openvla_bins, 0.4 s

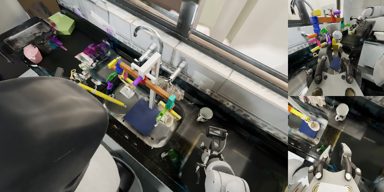R 274 216 704, 14 -21 97, 97 21 -10, 27. L -274 -34 778, 98 -1 -18, -7 90 -43, 14. Camera 931, 0 -45 -89

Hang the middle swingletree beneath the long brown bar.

128 128 128 128 128 128 59 154 154 112 76 152 128 0
